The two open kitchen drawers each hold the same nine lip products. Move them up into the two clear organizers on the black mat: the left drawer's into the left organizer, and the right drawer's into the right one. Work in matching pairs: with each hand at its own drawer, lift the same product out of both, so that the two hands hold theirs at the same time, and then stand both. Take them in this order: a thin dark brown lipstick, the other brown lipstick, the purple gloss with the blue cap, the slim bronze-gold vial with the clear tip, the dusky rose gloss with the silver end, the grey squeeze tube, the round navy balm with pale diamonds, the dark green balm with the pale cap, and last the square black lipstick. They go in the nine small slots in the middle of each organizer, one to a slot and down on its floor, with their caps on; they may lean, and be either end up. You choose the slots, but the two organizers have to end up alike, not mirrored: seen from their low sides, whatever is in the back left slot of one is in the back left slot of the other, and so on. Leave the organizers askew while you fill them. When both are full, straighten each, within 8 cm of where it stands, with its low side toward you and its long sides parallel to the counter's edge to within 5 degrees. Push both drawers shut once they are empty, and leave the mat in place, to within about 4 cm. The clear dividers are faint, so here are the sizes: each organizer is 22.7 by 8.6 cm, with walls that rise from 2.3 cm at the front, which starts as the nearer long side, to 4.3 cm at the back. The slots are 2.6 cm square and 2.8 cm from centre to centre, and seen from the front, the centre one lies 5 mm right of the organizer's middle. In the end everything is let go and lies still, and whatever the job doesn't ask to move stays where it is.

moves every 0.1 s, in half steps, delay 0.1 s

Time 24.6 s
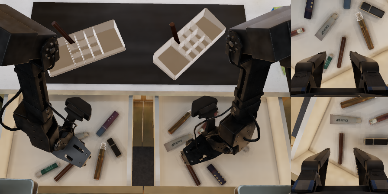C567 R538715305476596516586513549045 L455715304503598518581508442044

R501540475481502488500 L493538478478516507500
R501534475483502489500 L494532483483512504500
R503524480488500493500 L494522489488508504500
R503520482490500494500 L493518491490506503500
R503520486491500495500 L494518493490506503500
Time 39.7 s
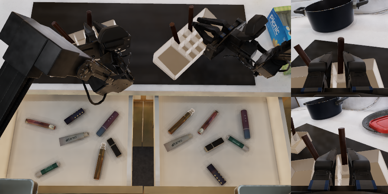C567 R540682388426507567567517572019 L468681382457516589590519540019

R530464490 L524472471
R524468492 L518476475
R514474497 L513482483
R513478499501504503500 L508488484500498494500
R516480498498508506500 L506494483499498491500
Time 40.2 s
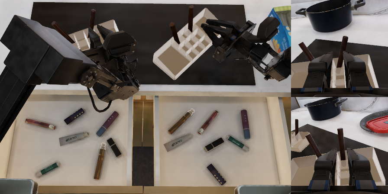C567 R545679384426507567567518572019 L471678377457516589590519540019

R517480496495512509500 L505494482500496489500
R520482497492514510500 L505496481499496487500
R520482497491512512500 L505496481499496487500
R515482499495508507500 L508494486499498491500
R514482503500506504500 L508492490
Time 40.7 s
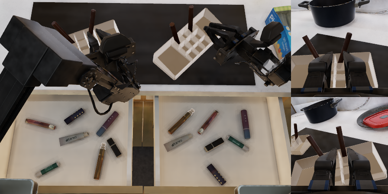C567 R547679382431507572571526565019 L470679374455519587589512543019

R510482506 L507492494
R506482507 L508492495
R505484504 L508492495
R506484507 L508490495
R505488504 L506494496
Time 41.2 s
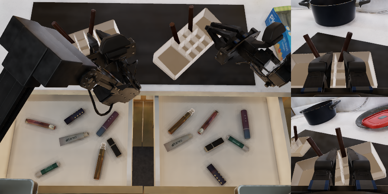C567 R547678382432506573572527564019 L470679374455520587589511544019

R505492504 L503498497
R501496503
hold
hold
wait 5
R511500489490508509527 L496504488500494489527
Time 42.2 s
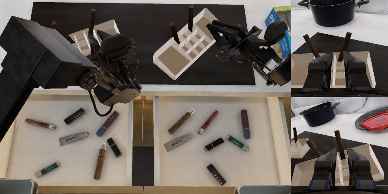C567 R548676383432506573572527564019 L471678373455520587590511543019

R521500478480518518527 L494512472500490478527
R530502471474526522516 L493514463500488472516
R535502471474528524500 L492516459498486471500
R533504470475528525500 L488518459497484473500
R534506468473530526500 L490518460497484473500
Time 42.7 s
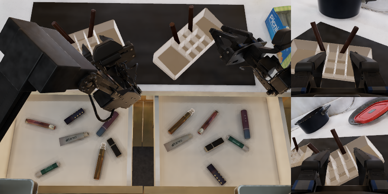C567 R553676379443509582575547547045 L470680367453528584586494551044

R532506467473530526500 L490516460498486471500
R530506466475528525500 L488518459498486471500
R529508464475528525500 L488520459497484473500
R529510464473528526500 L489522457496484473500
R525510462473528526500 L490520458496484473500
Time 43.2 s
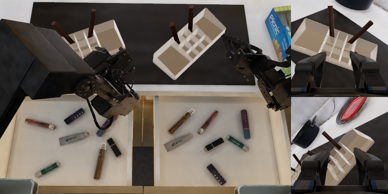C567 R560677373458515590571567522045 L468683360451538578577477559044

R525512462474528524500 L488522459496484473500
R522516459474526524500 L488522459497484473500
R518518458474526524500 L488522459497484473500
R518518458474526524500 L490522458495486474500
R515520456474526524500 L492522459495486474500
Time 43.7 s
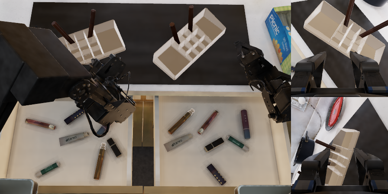C567 R568678366476525594557582493045 L467687351452550572562461568044

R515522456474528524500 L490524458495484474500
R515522456475528525500 L490526460497484473500
R513526454475528525500 L492526460497484473500
R514528452474528524500 L490526460495484474500
R514530452474528524500 L492528460494484476500
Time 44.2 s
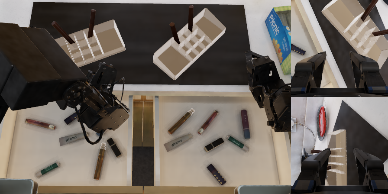C567 R574681359491537592534589468045 L466691343456561566542449575044

R513530454475528525500 L492528460494484476500
R510534450475528525500 L491528462494484476500
R510534450476528523500 L493528463495484474500
R509536450474528522500 L491530462494484476500
R508536452475528525500 L495530464492484476500
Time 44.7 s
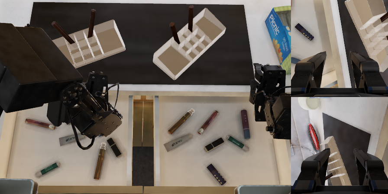C567 R580686350504552585501585448045 L467696336463572559516443580044

R507538449475530525500 L492532465491484477500
R507540449476530523500 L491532467492484476500
R505540448476530523500 L491532467491484477500
R504542450476530523500 L489532466491482477500
R505546448476532523500 L486534469491480479500
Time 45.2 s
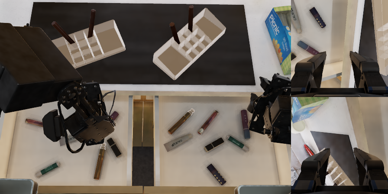C567 R583692341513565575470575441045 L469701330473581553492444582044

R502546449476532523500 L486536469491480479500
R500550444474532522500 L484538468490480481500
R501556442474532522500 L484540468487482482500
R500558444474532522500 L484542468487480482500
R500558449475532520500 L482542468487480482500
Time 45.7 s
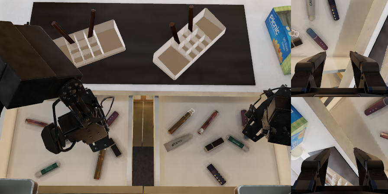C567 R585699334518576562441559445045 L471705326483587547468450581044

R499560452475534520500 L484542470487480482500
R496560454477534521500 L485542471487482484500
R497560458477534521500 L484544475485480484500
R497560458477534521500 L484544475485480484500
R497560458475534520500 L485546477484480485500
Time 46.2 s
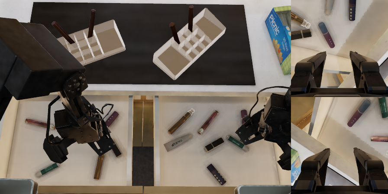C567 R586708327520586547418541460045 L472711323493591540447463576044

R498560461475536520500 L487546478486480486500
R499560463476536519500 L487546482487480484500
R501558464476534517500 L490546488487482484500
R501544468482524513500 L488536491490488492500
R500540472483520511500 L486534492491490495500
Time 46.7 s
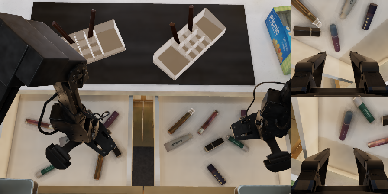C567 R585717324517593532405525480045 L473717321501594533431477568044

R499540474483518511500 L488532491492490493500
R499538476483516511500 L488532493492490493500
R501536475486516510500 L487532495491490495500
R499530474486510508500 L488526493493492497500
R498528478487510506500 L486526492493492497500
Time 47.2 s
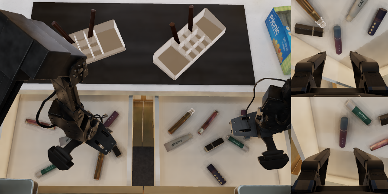C567 R585722324515596525402517492045 L473721321507595530425485564044

R499530476486512508500 L486528492493492497500
R498532478486512508500 L484530492493492497500
R499528474487508506500 L484524492494494500500
R497520475490502503500 L484518492495496502500
R497518475493500502500 L486516492
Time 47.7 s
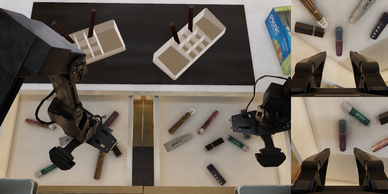C567 R586724324513597520401513500045 L474723322509595529422489561044

R497518475493500502500 L485516490495498502500
R497516475491498501500 L485516490495498502500
R497516475491500501500 L482514491495498502500
R496512481493500502500 L485512494
R499508491 L493506495
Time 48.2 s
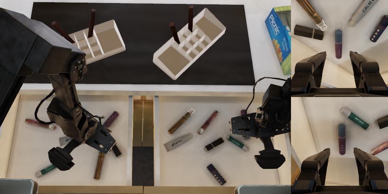C567 R585726322512598518401512500045 L472725321509596528421490561044

R500504494 L497504497
L499502497
hold
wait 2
R503526508500498500491 L500524504499500502491
R507554515500498500491 L506548513502500501491
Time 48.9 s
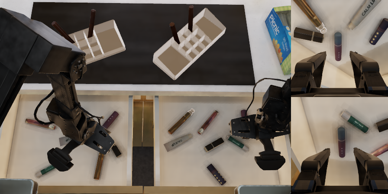C567 R585727321512598517401512500044 L472726321508596527421490561043

R509562516500498500494 L505558515500500500494
R507558515 L506556517
R504544512 L502544516
R505534510 L504536512
R504526506 L503524510
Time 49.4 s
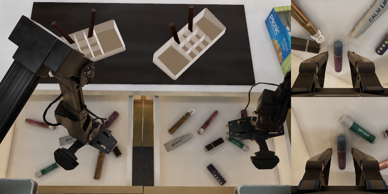C567 R587739323511598516401512499037 L473737324508596527421490560036

R503520503 L504518506
R501510503503500499485 L500510504502502501485
R500504504503500499485 L501506503502502501485
R501502503501500498491 L501502503502502501491
R500500500
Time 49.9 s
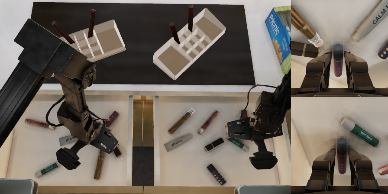C567 R587742324512598517401512499023 L473740325508596527421490560023

R499500502500500500488 L502502501499502502487
R500500500500500500488 L499502502499502502487
R500500500500500500492 L500500500500500500492
R500500500500500500492 L500500500500500500492
R499500502500500500493 L499502497500500500492
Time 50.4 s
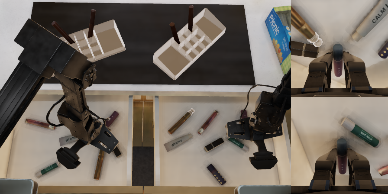C567 R587742324512598517401512499018 L473740325508596527421489561018

R499488497 L500488496
R495474496 L497476492
R494444493 L497446486
R492418493 L499420480
R488422491505486493490 L498422489505508504490
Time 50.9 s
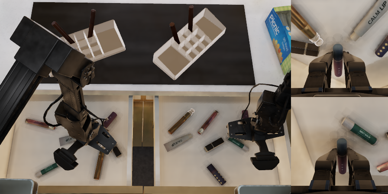C567 R587737322512598516401512499018 L472736323507596527421489560018

R486438492509470486490 L499436497507516509490
R484450492511460483490 L496448499508522514490
R486452492510458480490 L496450500509520516490
R487452495510460478490 L496450500509522516490
R487452495512460479490 L497450501510522514490
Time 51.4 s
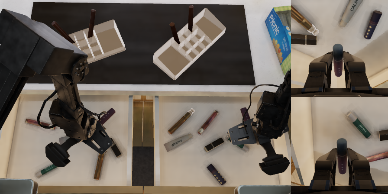C567 R585726320518595525406524477018 L470724323502595531431479569018

R490464498509474486490 L498466499505512508490
R494478500505488493490 L501478498503504503490
R497488503 L501488496
R497490503 L502490494
R496490500 L505490498
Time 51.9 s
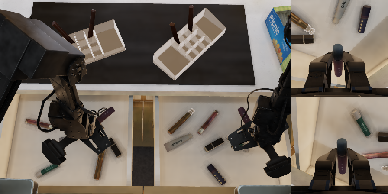C567 R584721320521593531411532466018 L469720323499594533437474573018

R496490500 L505490498
R497492501 L503494497
R497496501 L503496499
hold
hold
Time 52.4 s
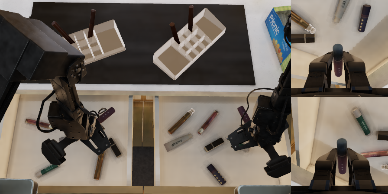C567 R584720320521592532412532466018 L470719323499594533437473573018

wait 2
R498492499503490497490 L497490503503506503490
R496480500505478491490 L496478505506512507490
R492470499509468486490 L493466508508518512490
R491464501511462483490 L491460507510520514490
R490462505512460481490 L489458511511520515490
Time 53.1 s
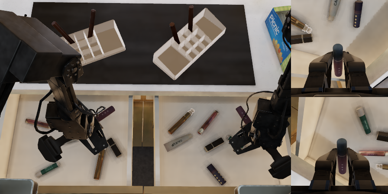C567 R583716320522590538420539455018 L469715324497593537446468578018

R489460506512460481490 L488458508511520515490
R488460510513460482490 L489456511511520515490
R487460512514460480490 L491456514510520514490
R487460517514460480490 L489460513510520514490
R487458518512460479490 L488460515511520515490
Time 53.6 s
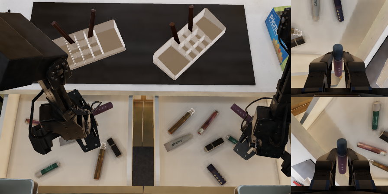C567 R581707323521582553444555437018 L467705326493589545465456583018

R486460520512462479490 L490460515511520517490
R484460524514462480490 L492462516510520519490
R483460528515462478490 L493464519510520519490
R485460528515462478490 L493466519510520519490
R482462531515462478490 L492466521510520519490
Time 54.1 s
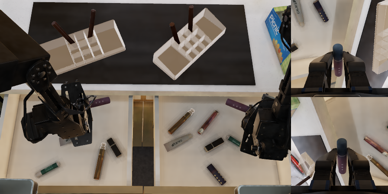C567 R578698329516573567475568431018 L465697329490584553486446583018

R483462532515464478490 L493466523510520519490
R484464537516464476490 L493468523510518519490
R483464539516464476490 L496468528509518521490
R485466539517466477490 L495470530509518521490
R484464543519466477490 L496470533511518521490
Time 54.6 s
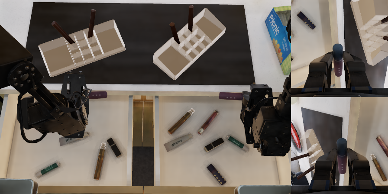C567 R572690336506563577510577437018 L463689333486579560509441580018

R483464549520468476490 L499472536511518521490
R483466551520468476490 L502472539511518521490
R479466554523468474490 L505472543511516521490
R479466554522468476490 L504472545510516523490
R479466554524468477490 L504472546510516523490
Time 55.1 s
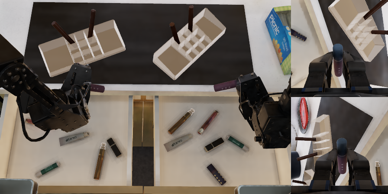C567 R567683344496553585541578453018 L462684338482573566532441574018

R479466556525468475490 L503472548510514523490
R478468558525468475490 L500472549510512523490
R476468557525468475490 L502472552510512523490
R476470557525468475490 L501472554510512523490
R476470557525468475490 L503474555510512523490
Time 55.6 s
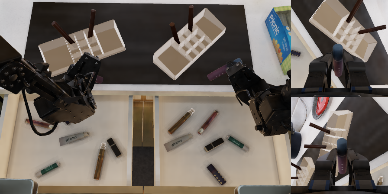C567 R561678353483543589563574476018 L463680345478566572552446566018

R474472556525470475490 L501476554510510525490
R475472559526470476490 L501478554509510527490
R472474558526468476490 L500482551509510527490
R474476556526468476490 L499482553509510527490
R474478556526470476490 L499484553508510529490
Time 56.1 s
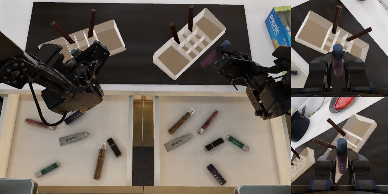C567 R552672363466532588580560509018 L464674355473557578570456556018

R473480554526470476490 L498486555506508528490
R471488553525470475490 L496486554506508528490
R472492551525468475490 L494488555506508530490
R473496549525470475490 L492488555508506531490
R473498549525470475490 L494490555508508529490
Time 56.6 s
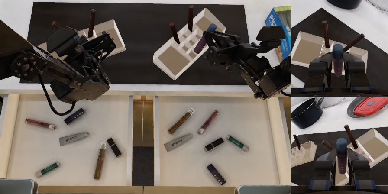C567 R544669371452525584584542536018 L463671363469549582582471549018

R473502549525470475490 L492492559506508528490
R473502548524472477490 L491494557506506528490
R486502535517480483490 L492496544505502519490
R488500532516484487490 L493496540507502515490
R490502531513486488490 L492500538505504515490
